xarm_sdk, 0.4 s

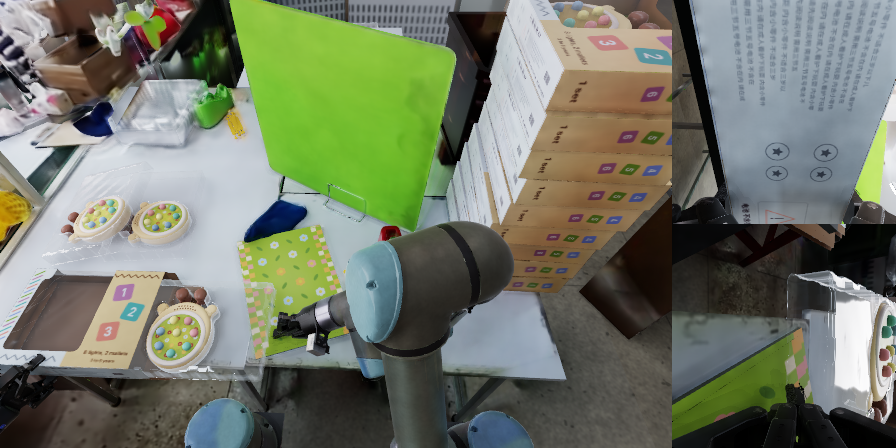R 268 210 38, -1 77 -64, 0 64 77, 0. L 164 770 41, 88 -48 0, 0 0 100, 77. Camera -131 14 997, 62 5 -78, 5 -100 -2
right.set_servo_cartesian([267.7, 210.4, 37.9, 129.6, -0.3, -179.5])
right.set_gripper_position(5)
left.set_servo_cartesian([163.7, 769.6, 41.0, 90.1, 0.2, 61.1])
left.set_gripper_position(744)

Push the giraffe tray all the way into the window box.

right.set_servo_cartesian([267.8, 232.5, 33.9, 129.7, -0.3, -179.5])
right.set_gripper_position(0)
left.set_servo_cartesian([163.7, 769.7, 40.9, 90.0, 0.3, 61.1])
left.set_gripper_position(357)
